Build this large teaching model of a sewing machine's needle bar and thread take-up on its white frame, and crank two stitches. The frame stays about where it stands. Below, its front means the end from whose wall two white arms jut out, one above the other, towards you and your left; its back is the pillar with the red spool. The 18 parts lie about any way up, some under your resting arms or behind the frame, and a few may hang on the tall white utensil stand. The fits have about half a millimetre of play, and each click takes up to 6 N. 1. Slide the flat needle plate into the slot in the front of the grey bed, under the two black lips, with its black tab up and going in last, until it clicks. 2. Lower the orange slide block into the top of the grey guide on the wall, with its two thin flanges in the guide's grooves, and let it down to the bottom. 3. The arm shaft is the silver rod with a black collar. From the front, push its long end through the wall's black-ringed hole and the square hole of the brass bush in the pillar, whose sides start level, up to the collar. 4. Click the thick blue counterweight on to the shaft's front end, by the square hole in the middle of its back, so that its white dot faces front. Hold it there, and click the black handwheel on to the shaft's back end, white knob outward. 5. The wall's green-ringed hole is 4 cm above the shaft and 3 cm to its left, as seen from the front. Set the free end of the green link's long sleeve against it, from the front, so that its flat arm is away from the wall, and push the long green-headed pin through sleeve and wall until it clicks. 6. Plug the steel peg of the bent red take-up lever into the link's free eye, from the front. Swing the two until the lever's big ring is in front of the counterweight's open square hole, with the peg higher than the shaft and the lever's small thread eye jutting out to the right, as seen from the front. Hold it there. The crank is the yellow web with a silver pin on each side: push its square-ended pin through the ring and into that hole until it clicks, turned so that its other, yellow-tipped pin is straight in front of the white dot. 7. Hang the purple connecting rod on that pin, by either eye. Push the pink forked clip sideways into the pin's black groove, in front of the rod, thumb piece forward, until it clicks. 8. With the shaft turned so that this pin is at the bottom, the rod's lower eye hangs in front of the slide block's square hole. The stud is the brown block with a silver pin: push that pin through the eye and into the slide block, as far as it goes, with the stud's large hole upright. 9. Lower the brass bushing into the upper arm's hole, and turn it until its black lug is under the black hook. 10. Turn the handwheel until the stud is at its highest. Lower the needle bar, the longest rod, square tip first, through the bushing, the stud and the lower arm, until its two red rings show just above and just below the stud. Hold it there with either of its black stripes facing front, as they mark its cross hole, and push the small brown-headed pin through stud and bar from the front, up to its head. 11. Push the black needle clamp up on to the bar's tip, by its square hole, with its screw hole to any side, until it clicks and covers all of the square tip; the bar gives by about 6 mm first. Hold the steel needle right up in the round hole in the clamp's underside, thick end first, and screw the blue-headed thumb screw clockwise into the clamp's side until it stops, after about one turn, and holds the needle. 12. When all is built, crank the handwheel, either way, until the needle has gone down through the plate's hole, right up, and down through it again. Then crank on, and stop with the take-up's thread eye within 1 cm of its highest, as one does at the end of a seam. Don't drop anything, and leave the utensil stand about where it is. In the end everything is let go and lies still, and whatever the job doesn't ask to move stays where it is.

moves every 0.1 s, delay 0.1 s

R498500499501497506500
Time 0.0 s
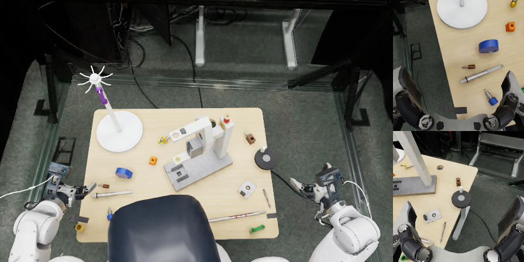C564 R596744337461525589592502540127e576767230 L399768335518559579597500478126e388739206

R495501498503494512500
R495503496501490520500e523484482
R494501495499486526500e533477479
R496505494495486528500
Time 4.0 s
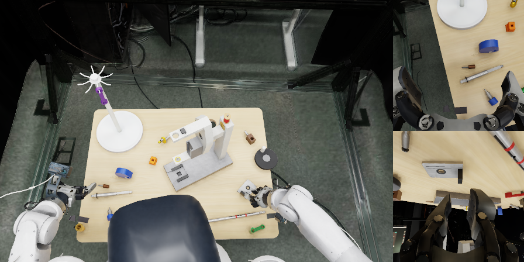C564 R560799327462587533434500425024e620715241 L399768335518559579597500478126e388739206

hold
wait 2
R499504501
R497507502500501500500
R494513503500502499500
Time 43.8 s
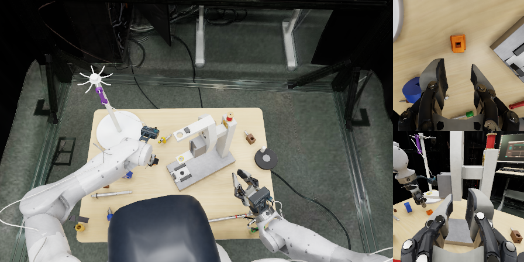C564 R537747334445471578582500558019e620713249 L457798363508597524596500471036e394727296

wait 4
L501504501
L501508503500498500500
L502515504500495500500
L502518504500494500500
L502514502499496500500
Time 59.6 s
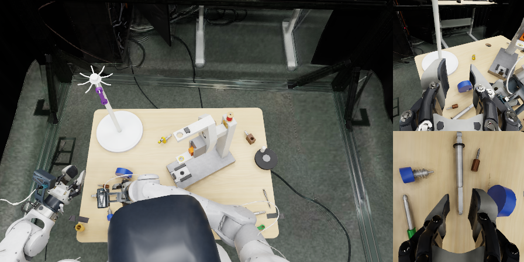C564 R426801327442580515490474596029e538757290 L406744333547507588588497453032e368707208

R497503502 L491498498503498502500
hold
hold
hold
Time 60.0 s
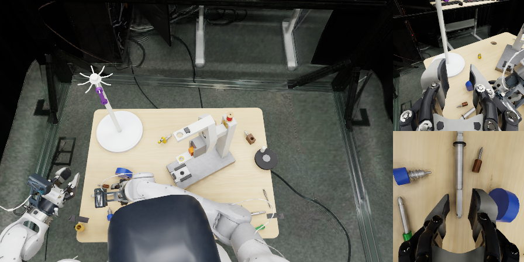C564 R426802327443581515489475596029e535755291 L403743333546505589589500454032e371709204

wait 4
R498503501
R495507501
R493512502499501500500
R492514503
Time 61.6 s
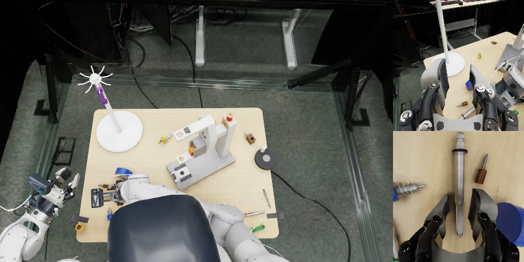C564 R420810329443581514489476596029e529754290 L403744333546505589589500454032e371709204

R497506502
R498505501
R499502501
hold
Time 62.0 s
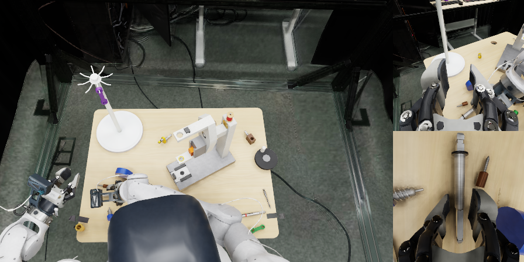C564 R419812329443581514489476596029e527753290 L403744333546505589589500454032e371709204

R500500501499500500471
R500500501499500500471
R500499501500501500483
R500499501500501500487
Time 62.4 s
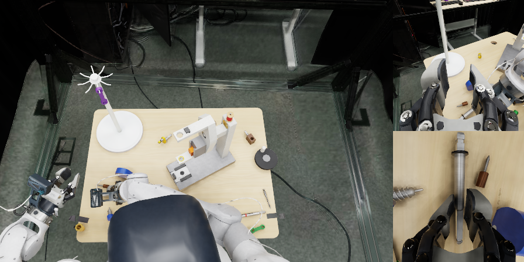C564 R419812329443581513489476597014e527753290 L403744333546505589589500454032e371709204

R500499500500500500487
R499500499500500500487
hold
hold
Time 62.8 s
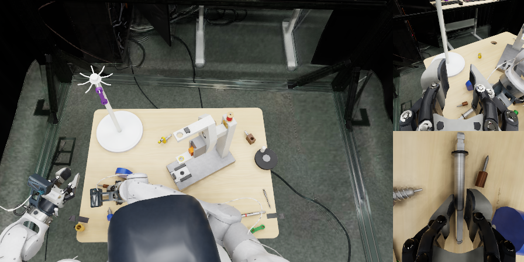C564 R419812329443581514489476597014e527753290 L403744333546505589589500454032e371709204

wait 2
R500495500
R500490500
R501479500500499501490
R503472501
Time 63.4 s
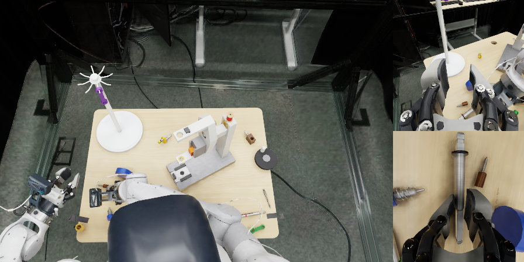C564 R419810329444582513489477597014e528753291 L403744333546505589589500454032e371709204

R513468499503496503490
R524469495505492504490
R532476495505492504490
R532480494504492505490
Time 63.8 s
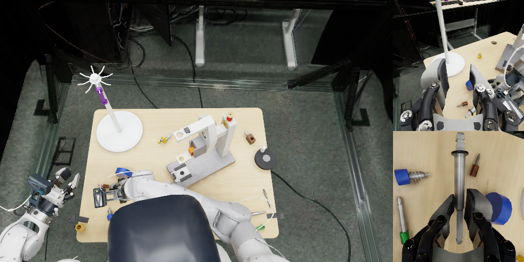C564 R428798327440579513482471594014e539755292 L403744333546505589589500454032e371709204

R533484494504492505490
R521490496503495503490
R527483496504493503490
R538473494506489505490
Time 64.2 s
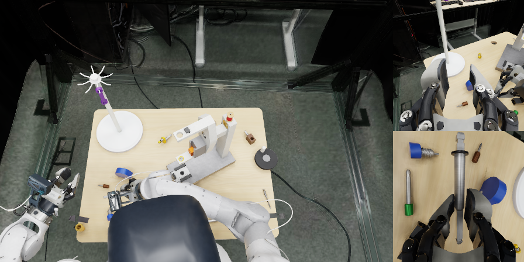C564 R439792324435575510474466590014e554755292 L403744333546505589589500454032e371709204

R541466499507489506490
R533464499506490506490
R526467500505492505490
R522471501504494503490
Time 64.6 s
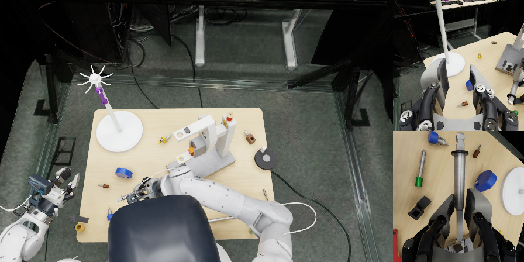C564 R452782323429570506465457583014e568753292 L403744333546505589589500454032e371709204

R512482501503497502490e516485507
R503492502e508490507
hold
hold
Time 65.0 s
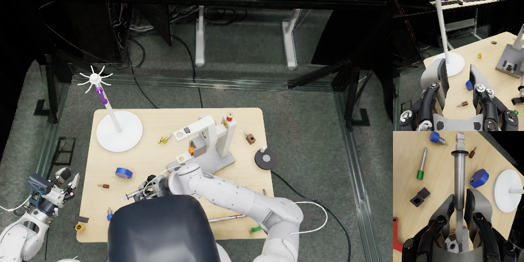C564 R456776323427568505463454581014e574749294 L403744333546505589589500454032e371709204

hold
L504505498500503501500
L508511496500506502500
L515524490501513505500
L520535484503519507500e491508518
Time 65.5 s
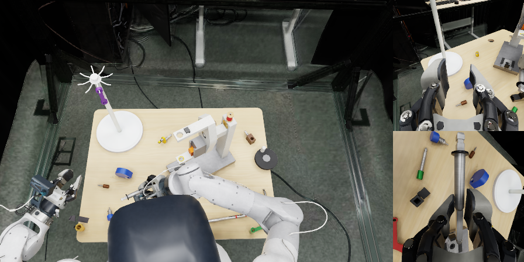C564 R456776323427568506463454581014e574748294 L407748330554506584584505446032e369709207

L522541473502522508494e492507518
L523540466502523508494
L525534464502521508493
L526530466502518507500
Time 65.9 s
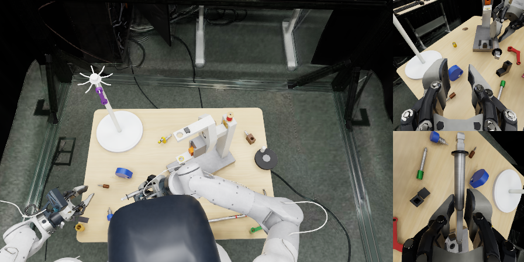C564 R456776323427568506463454581014e574748294 L416761319575510565564516425026e366711213

L529521475502515505500
L530516483501512504500
L529509497501508502500
L528506506500504501500
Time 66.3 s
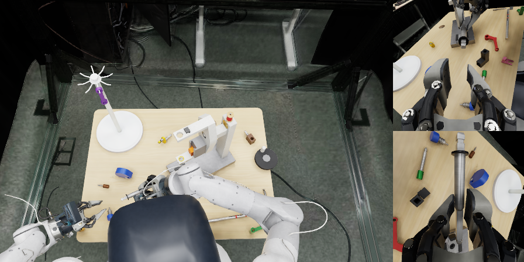C564 R456776323427568506463454581014e574748294 L427770310585514550547522414024e364711217

L517501506
L507498502
hold
hold
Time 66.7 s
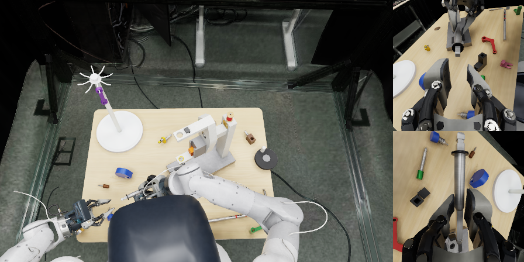C564 R456776323427568506463454581015e574748294 L432771312587515548544522413024e364714220

hold
L504500503
L508501506
L512501507
L512501507500501500500
L511500506
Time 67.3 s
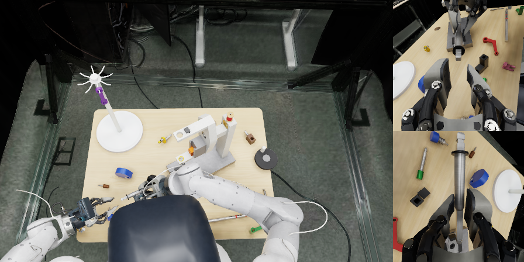C564 R456776323427568506463454581015e574748294 L436772314587515548544522413024e365716221

L507500505
L506500503
L506500503
L506500503
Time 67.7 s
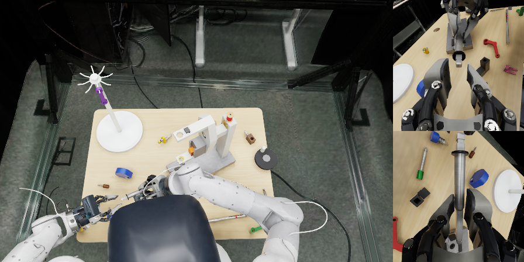C564 R456776323427568506463454581015e574748294 L439772316587515547544523413024e365719222

L506500503
L506501502
L505500502
L503500501
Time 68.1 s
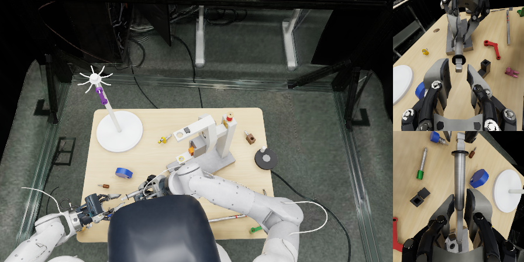C564 R456776323427568506463454581015e574748294 L441772317587515548544522413024e366721223

hold
L500500499500501500477
L500500499500501500477
L500501500500500500488
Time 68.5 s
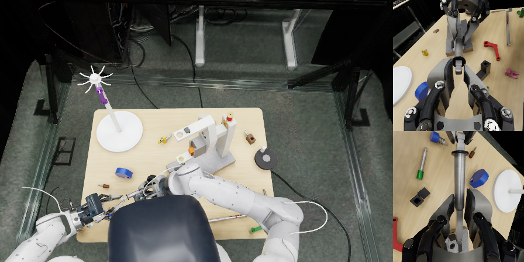C564 R456776323427568506463454581015e574748294 L441772317587515547543522413011e366721223

L500501500500500500491
L500501500500500500491
L499501500500500500491
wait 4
R500500500500500500514
R500500500500500500510
R500500500500500500508
